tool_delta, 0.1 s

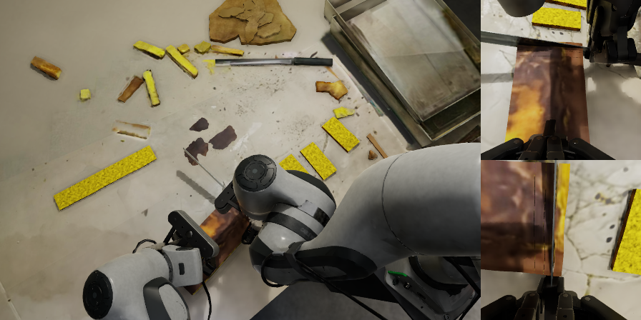R 66 902 112, 11 99 -13, 64 3 77, 17. L -74 883 70, 42 86 28, 72 -12 -69, 1. Camera 943, 0 95 31, 100 0 0

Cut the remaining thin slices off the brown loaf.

R503496506499499499483 L500500500500500500499
